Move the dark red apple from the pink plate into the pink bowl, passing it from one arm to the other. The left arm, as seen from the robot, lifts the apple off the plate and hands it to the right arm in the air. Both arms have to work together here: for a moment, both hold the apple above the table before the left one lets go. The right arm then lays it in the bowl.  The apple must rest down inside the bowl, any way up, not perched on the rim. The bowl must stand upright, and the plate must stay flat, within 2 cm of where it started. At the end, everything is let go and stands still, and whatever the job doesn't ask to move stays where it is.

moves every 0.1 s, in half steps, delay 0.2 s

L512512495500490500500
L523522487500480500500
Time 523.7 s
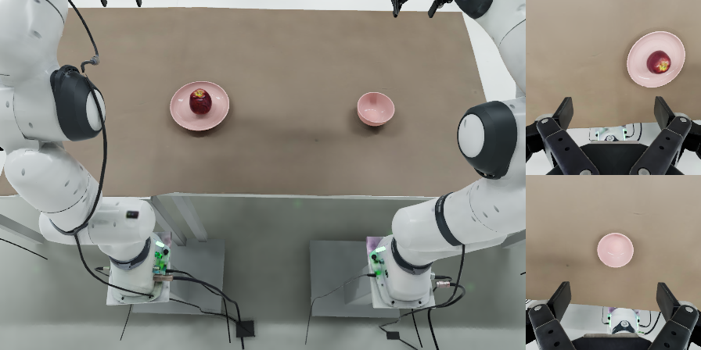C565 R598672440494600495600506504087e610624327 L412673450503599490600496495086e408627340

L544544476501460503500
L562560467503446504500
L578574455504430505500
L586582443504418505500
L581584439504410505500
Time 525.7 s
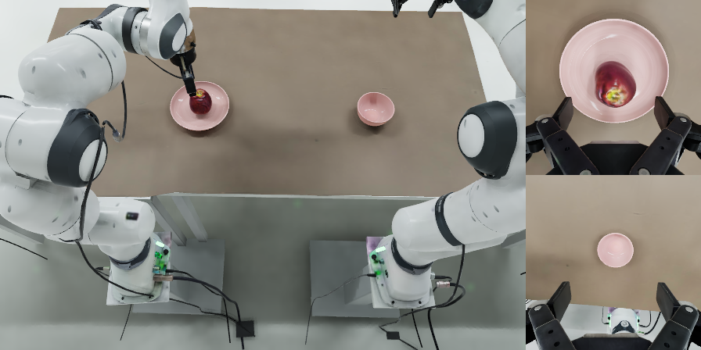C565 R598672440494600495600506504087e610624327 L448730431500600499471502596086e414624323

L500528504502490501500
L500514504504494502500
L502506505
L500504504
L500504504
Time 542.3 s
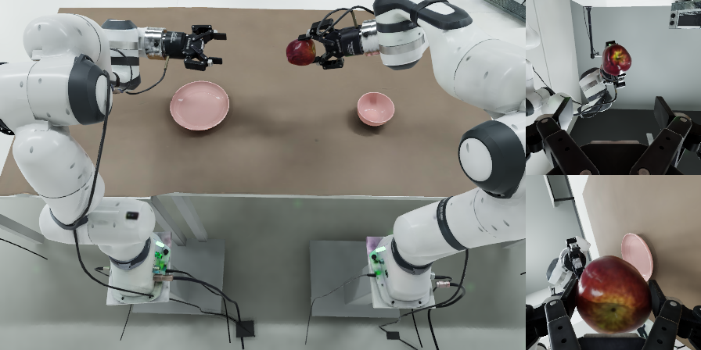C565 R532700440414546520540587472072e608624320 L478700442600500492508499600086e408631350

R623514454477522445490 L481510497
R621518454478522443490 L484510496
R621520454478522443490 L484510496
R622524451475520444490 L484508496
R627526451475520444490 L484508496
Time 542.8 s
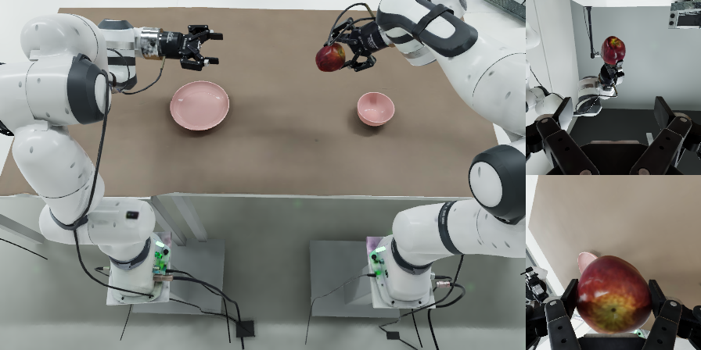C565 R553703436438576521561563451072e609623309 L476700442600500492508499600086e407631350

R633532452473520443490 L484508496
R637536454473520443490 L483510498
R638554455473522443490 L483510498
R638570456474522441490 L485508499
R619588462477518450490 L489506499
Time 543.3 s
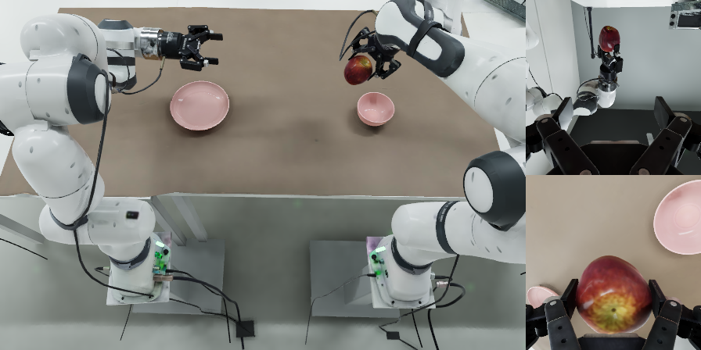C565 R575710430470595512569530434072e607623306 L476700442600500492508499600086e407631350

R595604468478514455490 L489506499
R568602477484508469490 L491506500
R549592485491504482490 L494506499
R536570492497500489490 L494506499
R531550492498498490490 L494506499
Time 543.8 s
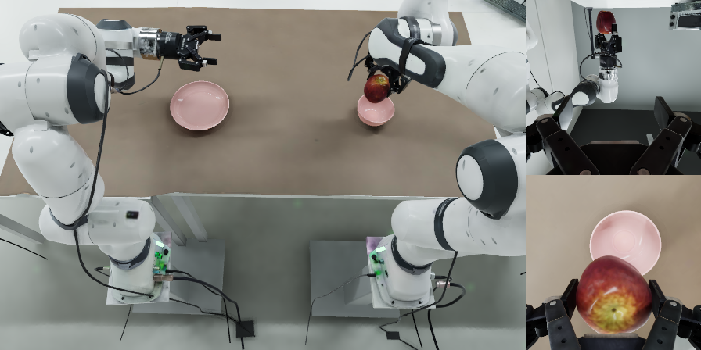C565 R591726425495600501565504424072e605623311 L475700442600500492508500600086e407631350

R528528490500498491490 L494506499
R525512491500498491490 L494506499
R523506490501498489490 L496506500
R522504491501498489490 L496504500
R522504491502496492490
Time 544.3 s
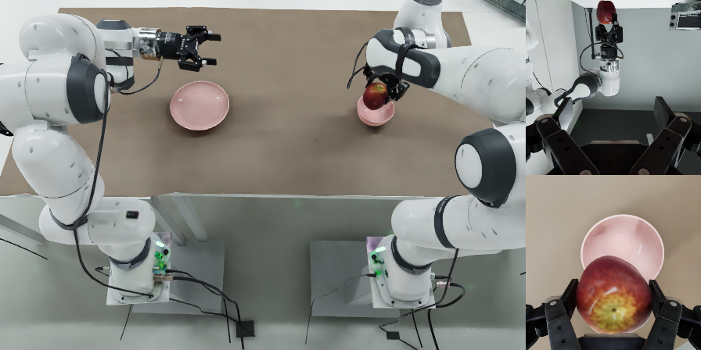C565 R592733425496600499564502423072e606623315 L475701442600500491509500600086e407631350

R522504491502496492490
R525504491502496492490
R525504491500496491490
R523504490500496491490
R523504490500496491490
R523504490500496491490
R523504490500496491490
R523504490500496491490
R522504489501498494490
R516502490
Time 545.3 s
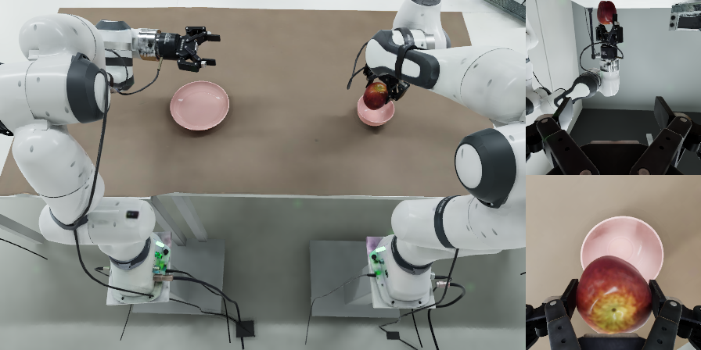C565 R593733425497600499565501424072e605623315 L474701442600500491509500600086e407631351

R510498494
R505496494
R505494496
R505494496
R505494496
R505494496
R505494496
R505494496
R503494495
R503494495
R503496495
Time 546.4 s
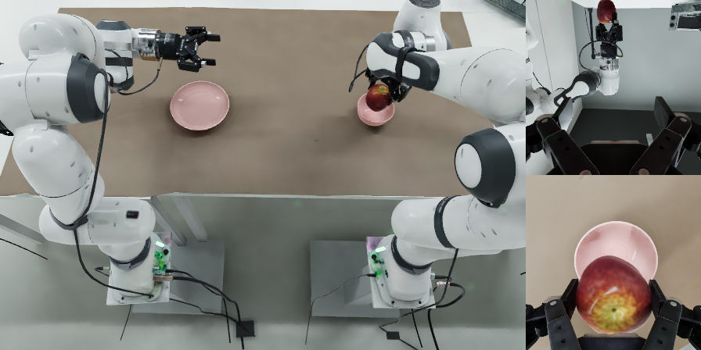C565 R595734425499600499565500424072e605623315 L474701442600500491509500600086e407631351

R502498496
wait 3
R501504498
R501510498
R502516496
R501518498
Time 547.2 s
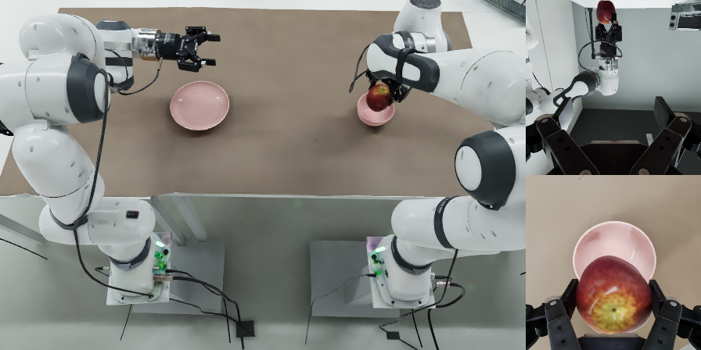C565 R595734424500600500565500424072e605623314 L474701442600500491509500600086e407631351

R501520498
R502520501
R501522503
R500524504
R498526504
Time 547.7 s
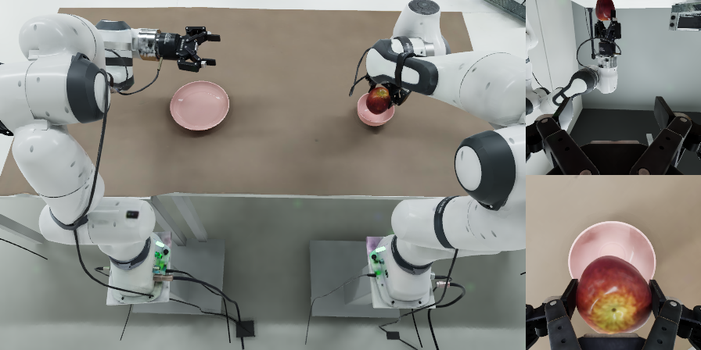C565 R595737423500600500565500424072e605623314 L474701442600500491509500600086e407631351

R497528505
R496530507
R495530509
R497532510
R496534512
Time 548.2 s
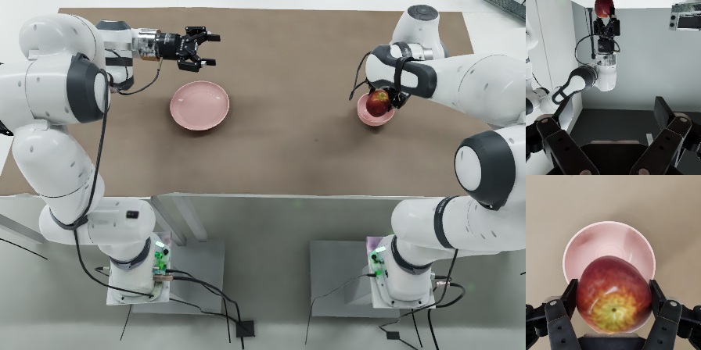C565 R596739423500600501565501424072e605623314 L474701442600500491509500600086e407631351

R496536512
R494536512
R494536512
R494536512
R494536512
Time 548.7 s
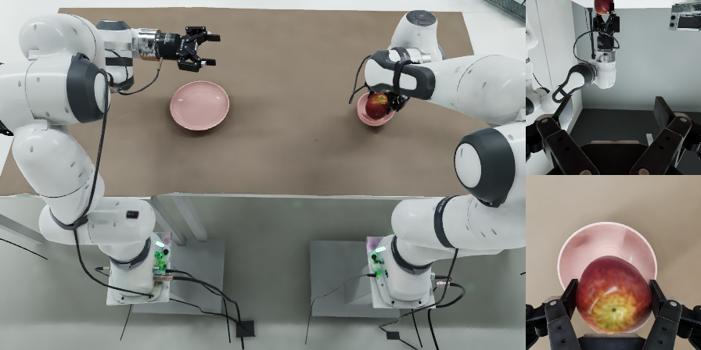C565 R596743422500600502566501424072e605623315 L474701442600500491509500600086e407631351

R494536512
R494536511
R494536511
R494536511
R494538511
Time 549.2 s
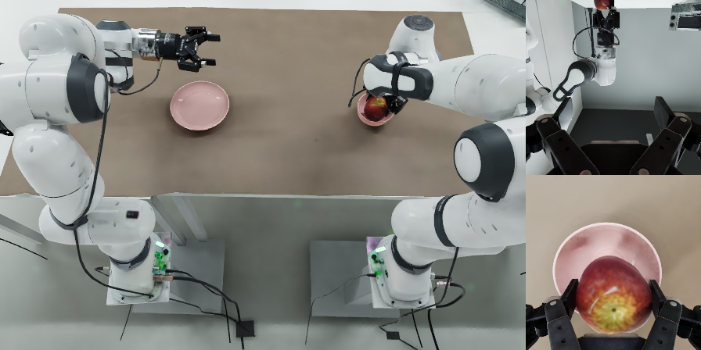C565 R596746422500600501566501425072e606623318 L474701442600500491509500600086e407631351

R494538512
R494532512
R494526511
R500500500500500500490
hold
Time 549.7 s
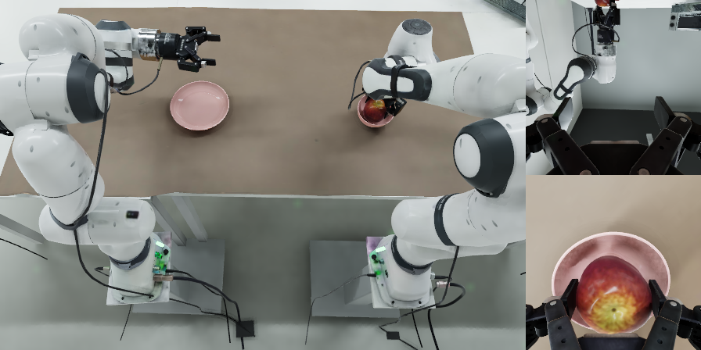C565 R596749423500600502566501425072e606624319 L474701442600500491509500600086e407631351

hold
hold
hold
R501500498500500500514
R501500498500500500510
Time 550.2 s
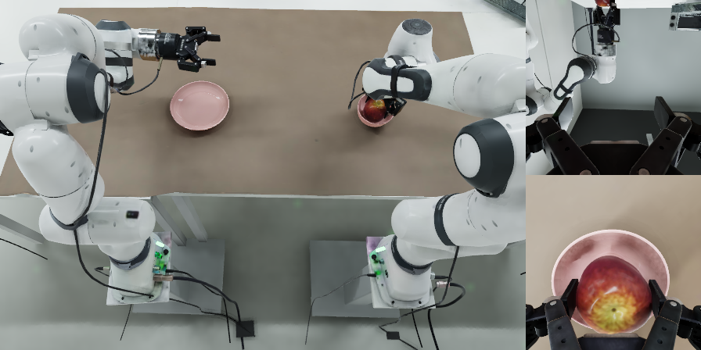C565 R596749423500600502566502425072e606624319 L474701442600500491509500600086e407631351

R501500498500500500510
R501500498500500500506
hold
hold
hold
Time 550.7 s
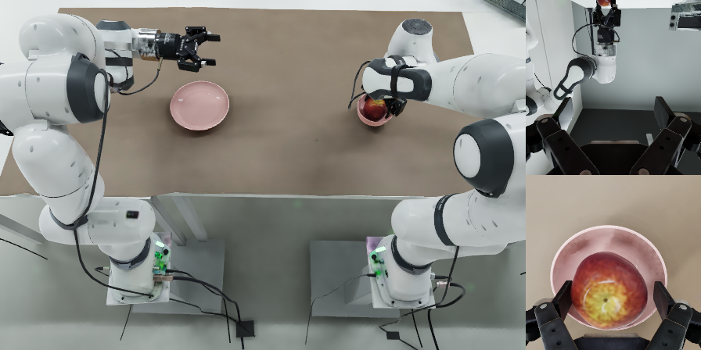C565 R596749423500600502566502425082e606623319 L474701442600500491509500600086e407631351

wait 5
R500492500
R500482500
R500458500
R499436497
R498408499
R495386502
R491374504498500504505
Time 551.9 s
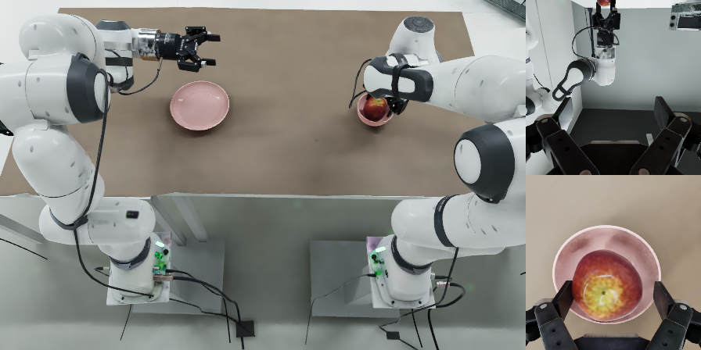C565 R597744422501600503566501425082e605623316 L474701442600500491509500600086e407631351

R488372505497498505505
R486392506496498507505
R483412507496496507500
R481448506497496510500
R478472507497496510500
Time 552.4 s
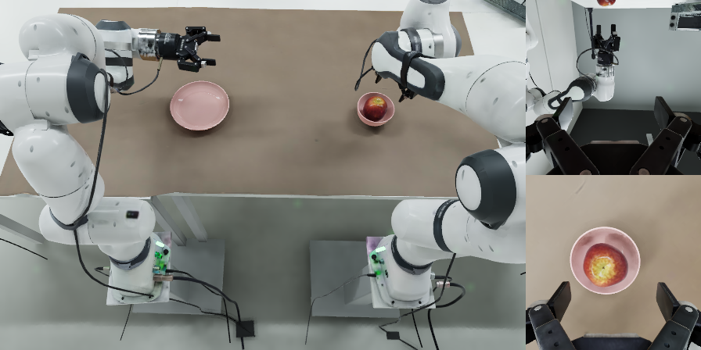C565 R598724422504600504565500424087e604623306 L474701442600500491509500600086e407631351

R479488505495496509500
R478494504495498509500
R479494505495498509500
R479492505495498509500
R479492505495498509500
R479492505495498509500
R479492505495498509500
R479492505495498509500
R481494506497498510500
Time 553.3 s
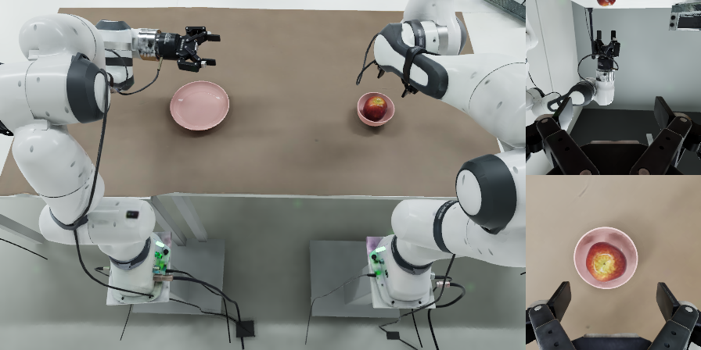C565 R598720422505600504565500424087e604624304 L474701442600500491509500600086e407631351

R486498509498498508500
R492502507
R495506506
R495506506
R495506506
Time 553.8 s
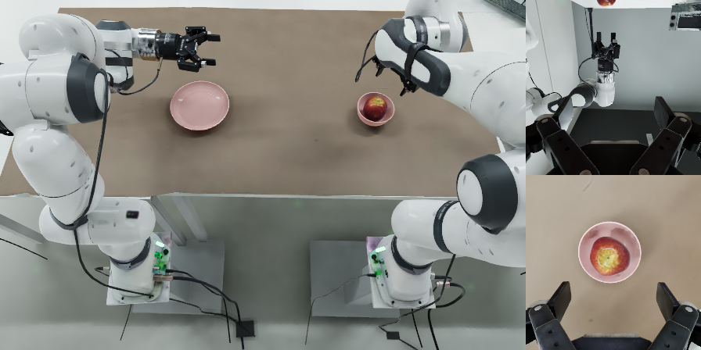C565 R597718422501600503565502424087e604624304 L474701442600500491509500600086e407631351

R495506506
R495506506
R495506506
R497506505
R497506505
R499506506
R497504505
R498502504
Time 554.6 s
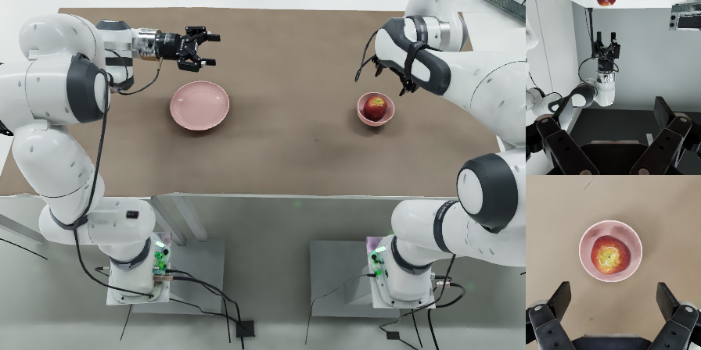C565 R596718422501600503566502425087e604624305 L474701442600500491509500600086e407631351

R498502504
R498502504
R500502504
R500502504
hold
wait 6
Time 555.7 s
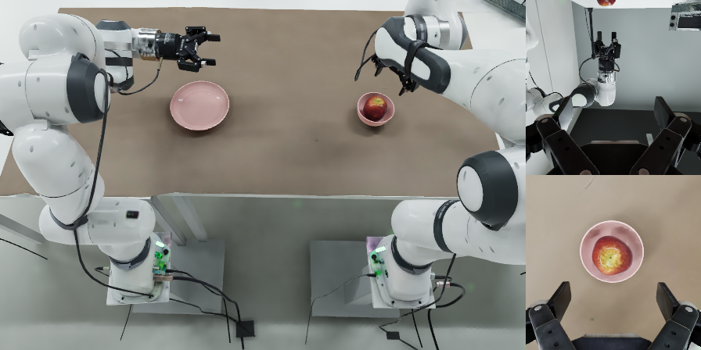C565 R596719423500600502566502425087e604623306 L474701442600500491509500600086e407631351

hold
hold
hold
hold
hold
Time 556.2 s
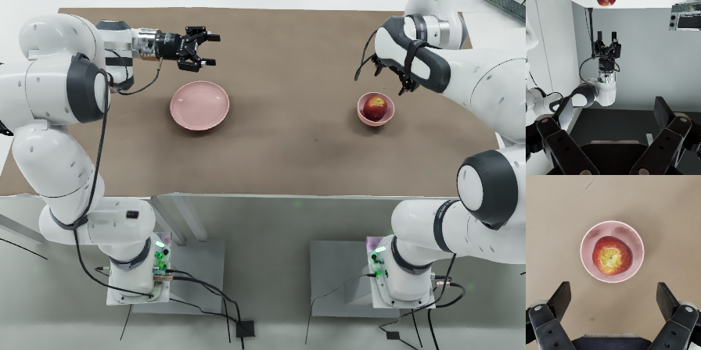C565 R596719423500600502566502425087e604623306 L474701442600500491509500600086e407631351

done
